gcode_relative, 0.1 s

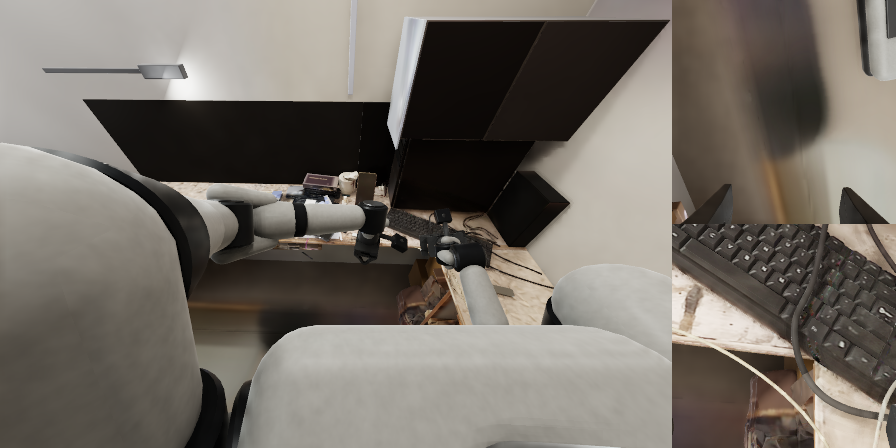R 529 -288 132, 74 -16 -65, -2 -98 21, 89. L 456 -33 143, 0 0 -100, -97 24 0, 45. Base. Camera 63 59 693, 70 0 -72, 0 -100 0

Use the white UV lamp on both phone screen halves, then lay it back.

M100 (base) 5.1 0.0 0.0
